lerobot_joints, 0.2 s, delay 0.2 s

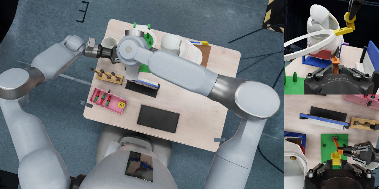R joints 31 84 -69 85 -14 18 -76, 468 111 269, 18 3 -98, -15 99 0, 20. L joints 4 -43 71 -56 -74 -29 61, 481 130 143, 10 -95 -30, -98 -15 13, 12. Camera 273 36 1138, 4 1 -100, 26 -97 0
{"right_j1.pos": 30.5, "right_j2.pos": 84.3, "right_j3.pos": -68.9, "right_j4.pos": 84.9, "right_j5.pos": -13.8, "right_j6.pos": 18.0, "right_j7.pos": -75.7, "right_grip.pos": 19, "left_j1.pos": 3.8, "left_j2.pos": -43.3, "left_j3.pos": 71.1, "left_j4.pos": -55.9, "left_j5.pos": -73.7, "left_j6.pos": -28.9, "left_j7.pos": 61.1, "left_grip.pos": 11}

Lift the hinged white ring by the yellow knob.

{"right_j1.pos": 30.5, "right_j2.pos": 84.3, "right_j3.pos": -68.9, "right_j4.pos": 84.9, "right_j5.pos": -13.8, "right_j6.pos": 18.0, "right_j7.pos": -75.7, "right_grip.pos": 0, "left_j1.pos": -0.3, "left_j2.pos": -38.2, "left_j3.pos": 74.2, "left_j4.pos": -69.2, "left_j5.pos": -62.7, "left_j6.pos": -26.3, "left_j7.pos": 46.7, "left_grip.pos": 0}
